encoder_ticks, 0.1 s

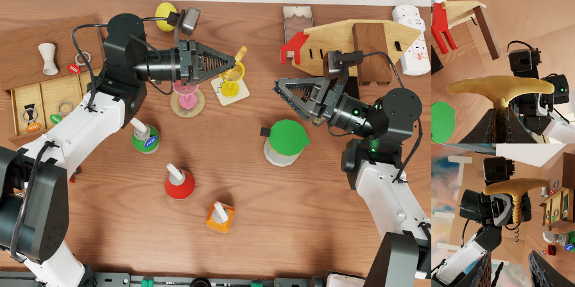R joints -8 86 42 50 -76 81, 357 -138 279, 38 92 2, 23 -8 -97, 29. L joints -18 107 72 28 66 -64, 409 -41 271, 12 -99 -6, -32 -10 94, 10. Camera 47 -26 869, 32 1 -95, 3 -100 0
1956,3031,2523,2616,1182,2972,29,1838,3270,2867,2371,2796,1316,10

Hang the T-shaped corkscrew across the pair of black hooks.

1956,3031,2523,2616,1182,2972,30,1810,3300,2870,2477,2805,1175,0
